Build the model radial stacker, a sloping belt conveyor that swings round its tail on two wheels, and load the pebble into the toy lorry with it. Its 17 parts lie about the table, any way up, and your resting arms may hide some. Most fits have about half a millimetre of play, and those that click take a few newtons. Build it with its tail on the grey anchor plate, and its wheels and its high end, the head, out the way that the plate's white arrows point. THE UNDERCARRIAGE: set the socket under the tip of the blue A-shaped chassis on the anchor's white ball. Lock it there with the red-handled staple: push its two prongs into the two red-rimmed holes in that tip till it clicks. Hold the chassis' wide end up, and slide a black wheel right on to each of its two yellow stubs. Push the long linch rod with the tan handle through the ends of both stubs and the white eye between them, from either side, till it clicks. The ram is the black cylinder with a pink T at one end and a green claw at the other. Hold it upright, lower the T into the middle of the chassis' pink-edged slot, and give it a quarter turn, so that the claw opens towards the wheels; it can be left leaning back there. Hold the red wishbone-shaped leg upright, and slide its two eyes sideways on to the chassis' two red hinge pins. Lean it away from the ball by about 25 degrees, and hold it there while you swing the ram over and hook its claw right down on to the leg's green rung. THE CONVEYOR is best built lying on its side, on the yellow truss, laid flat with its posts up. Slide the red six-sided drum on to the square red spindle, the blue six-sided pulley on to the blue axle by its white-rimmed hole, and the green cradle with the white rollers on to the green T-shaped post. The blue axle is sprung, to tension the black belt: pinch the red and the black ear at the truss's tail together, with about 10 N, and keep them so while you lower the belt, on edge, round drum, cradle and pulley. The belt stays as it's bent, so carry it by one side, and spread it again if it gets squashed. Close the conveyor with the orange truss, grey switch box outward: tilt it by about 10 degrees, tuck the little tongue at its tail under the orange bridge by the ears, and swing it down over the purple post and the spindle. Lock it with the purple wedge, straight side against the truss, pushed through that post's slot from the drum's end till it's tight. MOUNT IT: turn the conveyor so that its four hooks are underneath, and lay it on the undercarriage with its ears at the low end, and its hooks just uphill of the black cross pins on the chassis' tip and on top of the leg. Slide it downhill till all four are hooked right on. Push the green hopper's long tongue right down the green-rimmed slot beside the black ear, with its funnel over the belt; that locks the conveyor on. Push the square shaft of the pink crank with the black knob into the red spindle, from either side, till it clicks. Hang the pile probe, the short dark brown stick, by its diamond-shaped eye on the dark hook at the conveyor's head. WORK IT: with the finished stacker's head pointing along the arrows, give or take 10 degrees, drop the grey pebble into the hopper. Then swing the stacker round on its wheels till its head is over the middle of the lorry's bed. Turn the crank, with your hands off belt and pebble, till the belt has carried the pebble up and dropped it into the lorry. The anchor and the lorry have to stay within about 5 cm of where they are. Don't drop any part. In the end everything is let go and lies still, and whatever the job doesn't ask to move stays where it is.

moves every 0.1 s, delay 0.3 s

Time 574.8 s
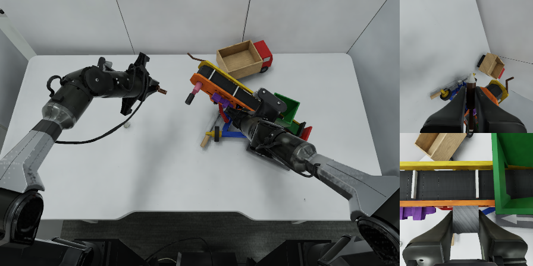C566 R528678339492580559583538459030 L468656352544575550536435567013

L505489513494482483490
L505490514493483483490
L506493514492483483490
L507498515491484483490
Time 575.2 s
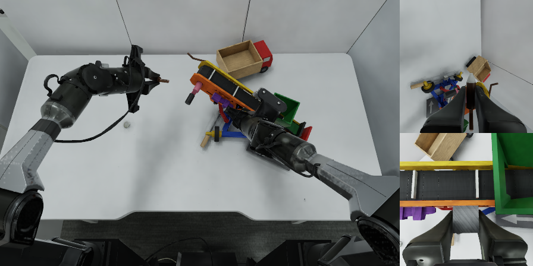C566 R528678339492580559583538459030 L470652355546570555510435575013

L508501517491484483490
L510504518490484482490
L511505520490485482490
L512508521489485482490
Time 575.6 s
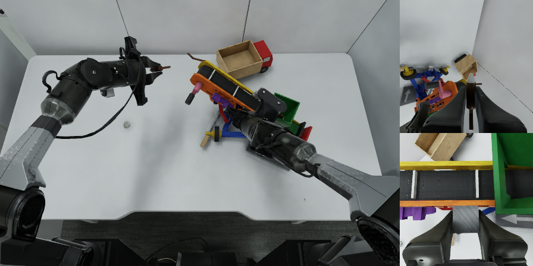C566 R528678339492580559583538459030 L472648359547566559483441579013

L513510521489486483490
L515514522488486483490
L518517523487487483490
L520520521488489485490
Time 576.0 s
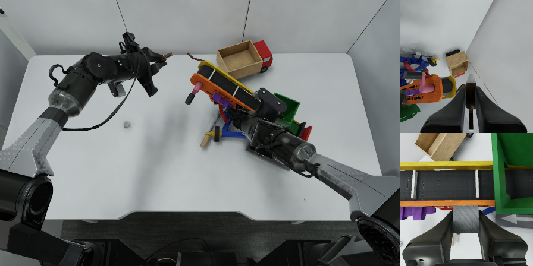C566 R528678339492580559583538459030 L474648366549562561459455579013

L519521518489491488490
L517520514491493490490
L514517511493495492490
L511513508495496495490
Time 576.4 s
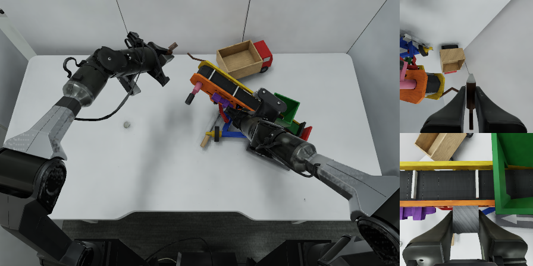C566 R528678339492580559583538459030 L478652374550561561441473576013

L511511504496498497490
L511511501497499498490
L511512499
L510513499498500499490
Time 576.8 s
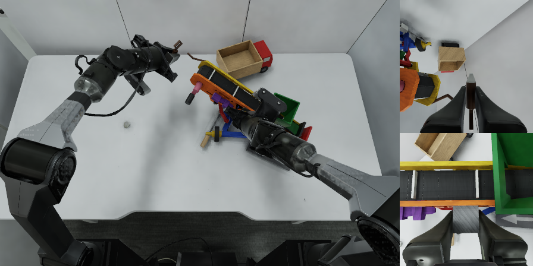C566 R528678339492580559583538459030 L481656378551561561434483573013

L510514498
L510515497
L508515497497500500490
L506514497497501501490
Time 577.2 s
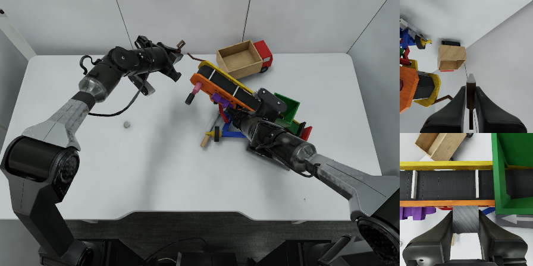C566 R528678339492580559583538459030 L483656378551560561432485572013

L505513497497501501490
L504512497
L504511497
L504511497
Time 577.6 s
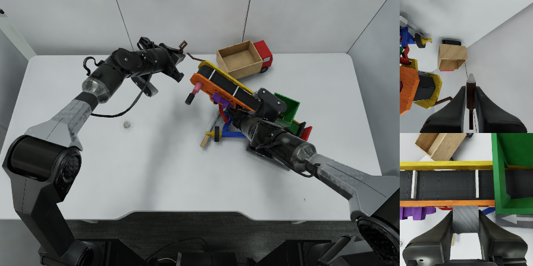C566 R528678339492580559583538459030 L485657378552560561432486572013

L504510497
L502507497
L501504498
hold
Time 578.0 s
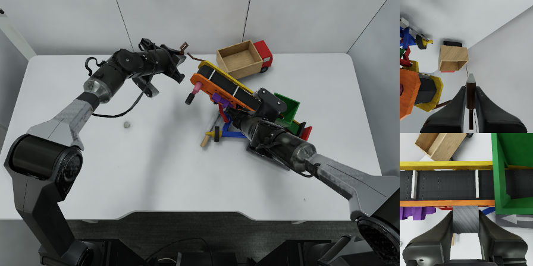C566 R528678339492580559583538459030 L485659378552561560432486572013

hold
hold
L500502499500501499490
L501503498499501499490
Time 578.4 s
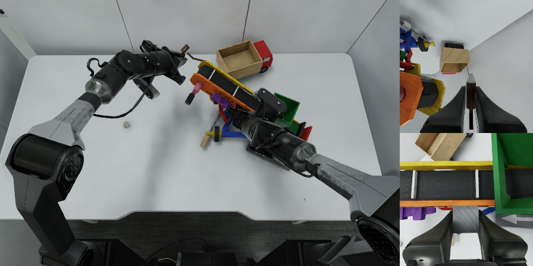C566 R528678339492580559583538459030 L486660377552562560432486573013

L504505496
L507507495
L509508495500501498490
L510507496500500497490
L508505498
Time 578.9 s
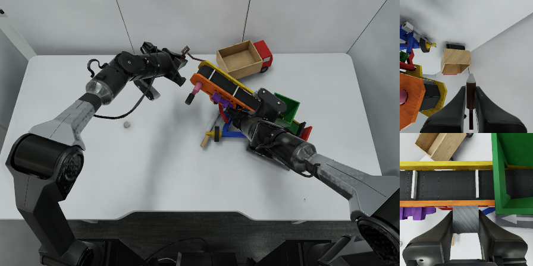C566 R528678339492580559583538459030 L486662377552562559433488573013

L505502499
L504502499500500498490
L504503499499500496490
L506504499498500495490
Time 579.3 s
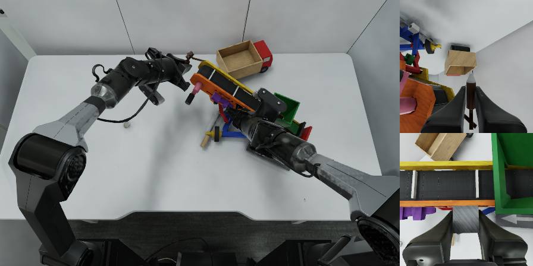C566 R528678339492580559583538459030 L489664375554562558433490573013

L505504499498500496490
L503503499499500497490
L501503499
L501502499
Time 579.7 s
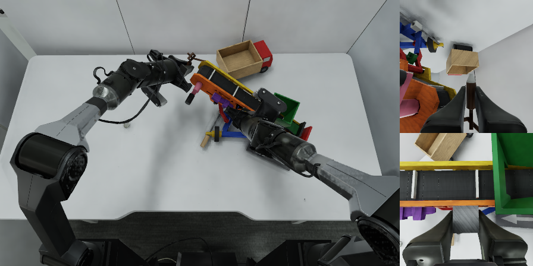C566 R528678339492580559583538459030 L490665374556560557432493573013

hold
hold
hold
L500501500500500500514
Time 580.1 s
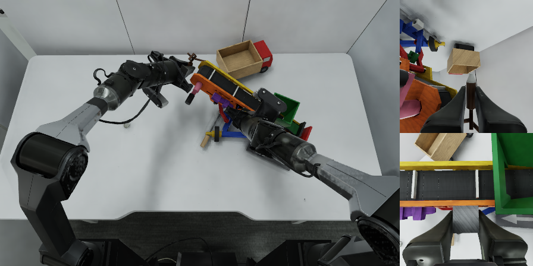C566 R528678339492580559583538459030 L491665374557560557432494573013

L500501500499500500512
L500501500499500500509
hold
hold
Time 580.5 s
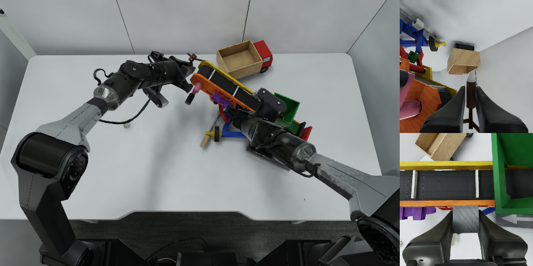C566 R528678339492580559583538459030 L491666374557560557432495573019

hold
L500498500
L500498501
L500498501
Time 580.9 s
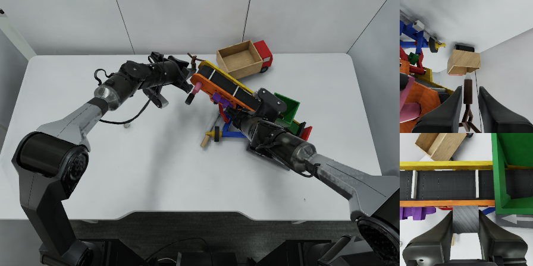C566 R528678339492580559583538459030 L491666374556560557432495573023

L500498501
L500498501
L500498501
hold
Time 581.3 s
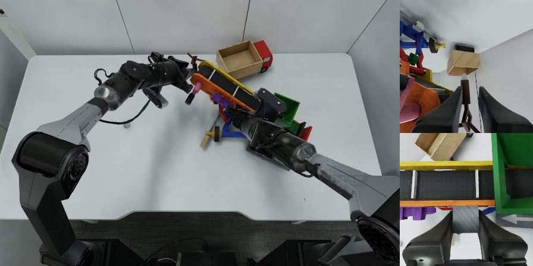C566 R528678339492580559583538459030 L491666374556560557432495573023

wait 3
L492492492
L484485484
L478482476501502503500
L474482474502504505500
L474494474503508511522
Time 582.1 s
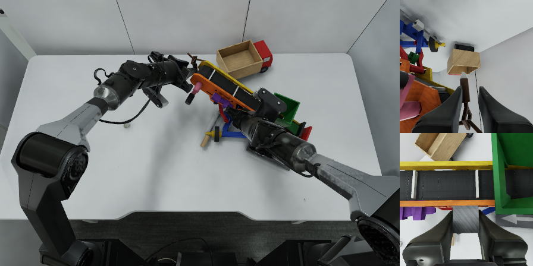C566 R528678339492580559583538459030 L490665373557560557432495573023

L475506475504511517522
L475517478504514520512
L474523479503515522500
L473526482502515522500
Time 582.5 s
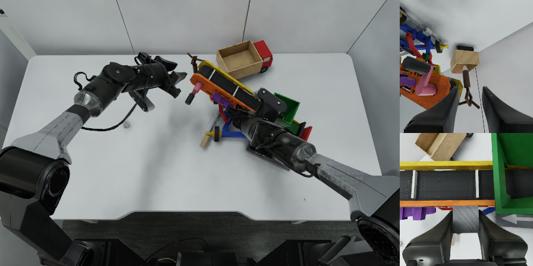C566 R528678339492580559583538459030 L483660366556562555436489576038

L473528483501515522500
L472529484500515522500
L471530485499515522500
L469532485498515521500
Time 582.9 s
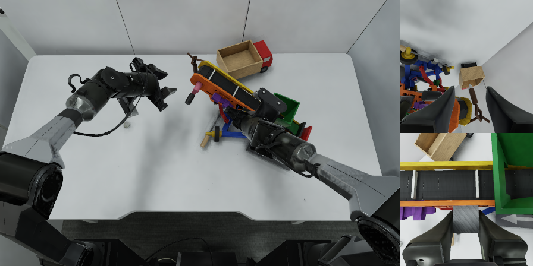C566 R528678339492580559583538459030 L476667360549572549454474585045

L468534486496516521500
L467536485495516521500
L467537485494517521500
L466534486495517521500
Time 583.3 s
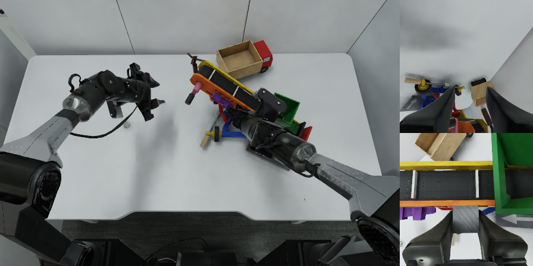C566 R528678339492580559583538459030 L467675356539582542475466591045

L466533485494517521500
L465531485494517521500
L465528486493516520500
L474521489495512514500
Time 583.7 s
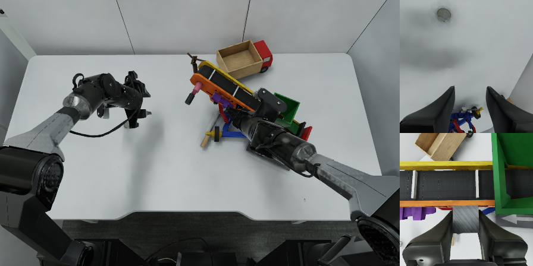C566 R528678339492580559583538459030 L458684353527591532499467594045

L477517489495511512500
L479514491495510511500
L479514490495510511500
L482512491496508509500
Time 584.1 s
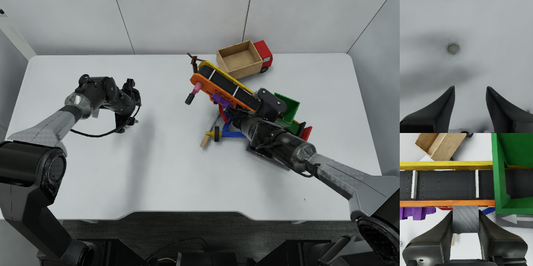C566 R528678339492580559583538459030 L448691350514596524519473594045

L485509493497507508500
L486508494497507507500
L487509493496507507500
L487508493496507507500
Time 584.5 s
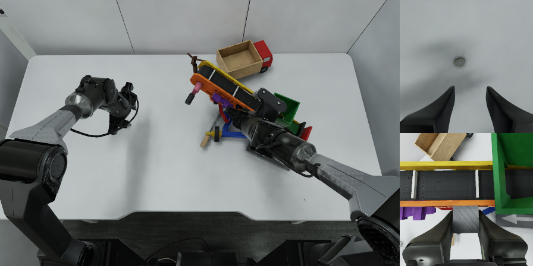C566 R528678339492580559583538459030 L443693348506598521530478593045

L487507493497506507500
L487506494497506507500
L490505495498505505500
L493505495497503503500
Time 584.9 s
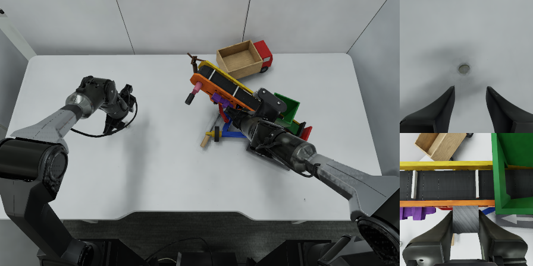C566 R528678339492580559583538459030 L440695347501598519538482591045

L495505495498502502500
L496505496
L496505496
L497504496
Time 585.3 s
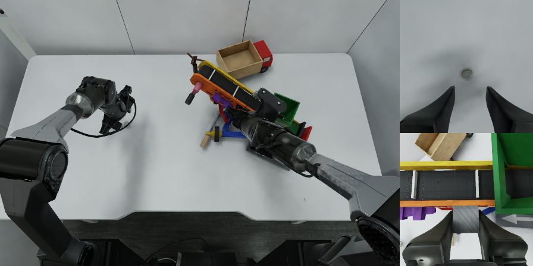C566 R528678339492580559583538459030 L438695347498598518542485589045

L497504497
L498503497
L499502498
hold
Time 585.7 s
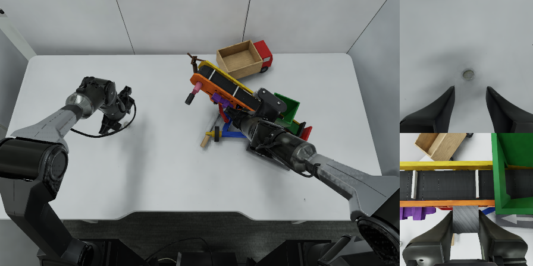C566 R528678339492580559583538459030 L438695346497598517543485589045

hold
hold
hold
L503500501499496502500
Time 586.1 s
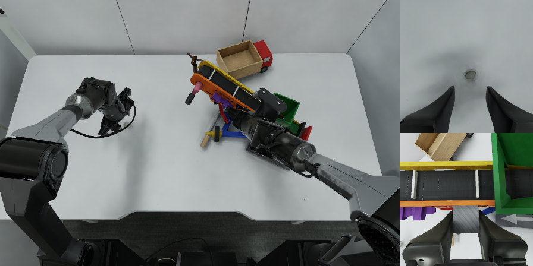C566 R528678339492580559583538459030 L437696346497599517543487589045

L505500503497492505500
L506499504497489507500
L507497504498492505500
L505496503500496502500
L503497503
L503497503
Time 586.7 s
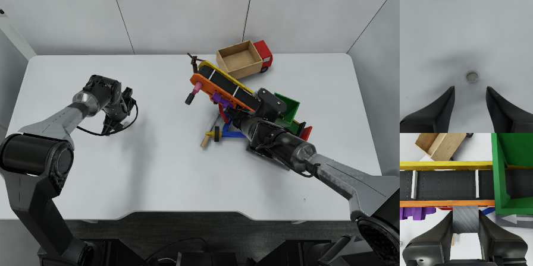C566 R528678339492580559583538459030 L438697346490599513538492592045

L503497503
L503497503
L503497503
L502498502
hold
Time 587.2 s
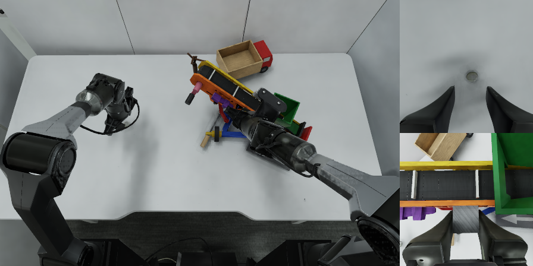C566 R528678339492580559583538459030 L438697346489599512536493593045

hold
hold
L500500499503496501493
L499500499505493502493
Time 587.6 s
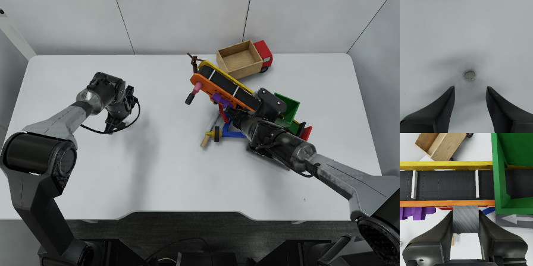C566 R528678339492580559583538459030 L439696347489599513536492593045

L499500498507490502495
L499499498509490502500
L500497500508493501500
L500497501505497500500
L500497501503499499500
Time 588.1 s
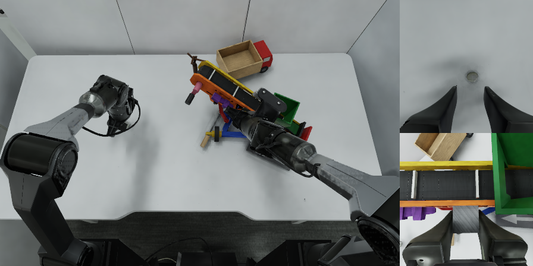C566 R528678339492580559583538459030 L438697346485598514529490595038

L500497501
L500497500
L500498500
L500498500
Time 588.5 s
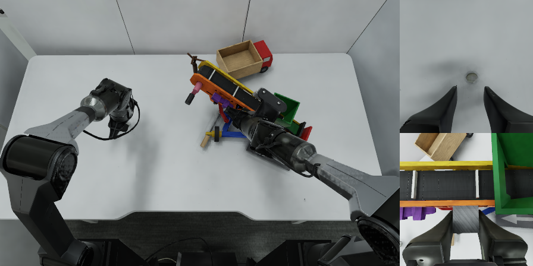C566 R528678339492580559583538459030 L438697346483597518524487596038

hold
hold
hold
hold
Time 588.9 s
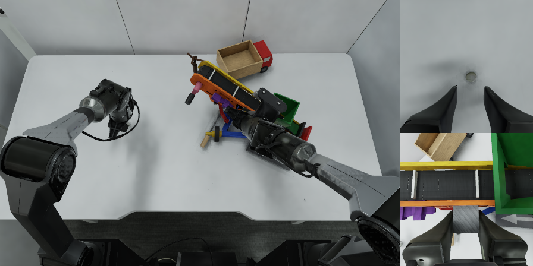C566 R528678339492580559583538459030 L439697346484597519524485596038

hold
L499510503
L498518505
L498518504
L496521503
L495520502
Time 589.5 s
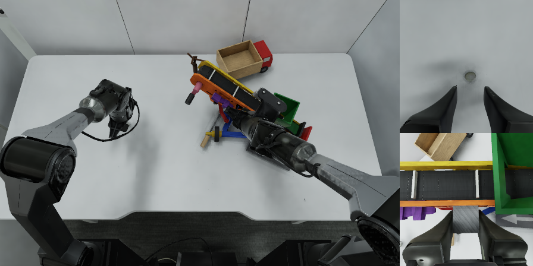C566 R528678339492580559583538459030 L439697346485597520524484596038

L495519502
L495516501
L495515501
L495514501
